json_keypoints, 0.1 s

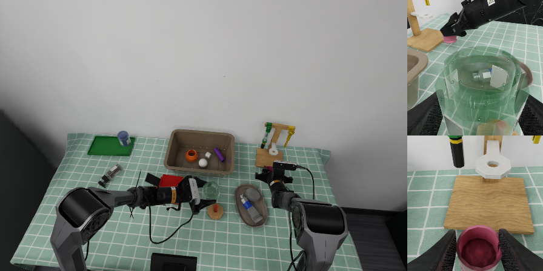R 460 -312 66, 86 -5 -51, -6 -100 0, 39. L 304 -58 122, 27 -91 -31, -96 -29 1, 63. Camera -58 -51 872, 65 4 -76, 7 -100 1
{"right": {"points": [356.7, -305.7, 127.6, 461.2, -282.1, 66.1, 457.8, -341.1, 66.1]}, "left": {"points": [271.5, 51.1, 159.5, 264.1, -70.2, 122.6, 343.6, -46.2, 121.4]}}

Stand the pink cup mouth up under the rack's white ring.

{"right": {"points": [392.6, -316.8, 124.6, 497.2, -317.2, 65.0, 495.2, -337.1, 65.0]}, "left": {"points": [306.7, 95.4, 194.0, 342.1, -12.6, 150.0, 378.8, 8.5, 148.3]}}
